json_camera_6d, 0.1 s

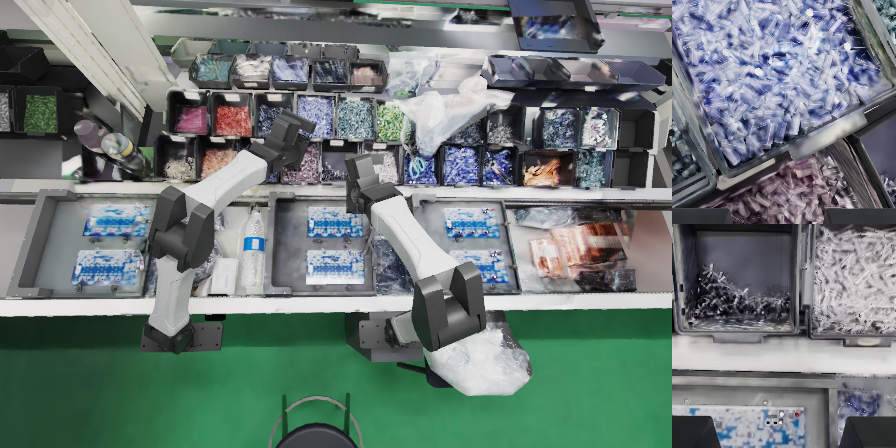R 60 -47 837, -6 -19 98, 100 -2 6, 24. L -118 -194 917, 27 -34 90, 88 46 -9, 13. Camera 956, 6 -31 -95
{"right": {"position": [0.060, -0.047, 0.837], "rotation": [-0.004, -0.982, -0.191, 0.998, -0.015, 0.057], "gripper": 0.024}, "left": {"position": [-0.118, -0.194, 0.917], "rotation": [0.383, -0.823, -0.420, 0.885, 0.457, -0.090], "gripper": 0.013}}

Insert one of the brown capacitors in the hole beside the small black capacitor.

{"right": {"position": [0.060, -0.047, 0.837], "rotation": [-0.004, -0.982, -0.190, 0.998, -0.016, 0.059], "gripper": 0.024}, "left": {"position": [-0.115, -0.199, 0.909], "rotation": [0.379, -0.814, -0.441, 0.882, 0.462, -0.093], "gripper": 0.013}}
